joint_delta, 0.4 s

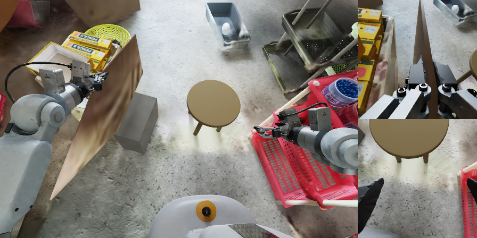R joints -104 -17 84 137 150 -29 61, 415 -204 575, 55 10 -83, 16 -99 -1, 92. L joints 30 -3 -7 -98 -90 34 8, 607 418 647, 82 -29 -49, -28 -96 9, 9. Camera 159 203 1198, 42 -9 -90, -5 -100 8

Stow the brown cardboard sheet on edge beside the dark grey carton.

L525569524536539424597491
